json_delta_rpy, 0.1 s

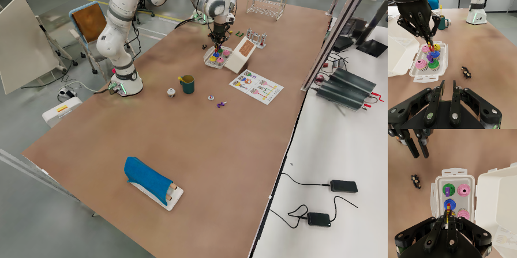R 347 15 103, -4 -1 -100, 100 1 -4, 8. L 271 187 83, -3 -68 -73, -100 5 0, 26. Camera 861 -1148 858, -32 50 -81, 86 50 -3

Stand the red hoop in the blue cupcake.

{"right": {"grip": 0.00}, "left": {"grip": 0.28}}
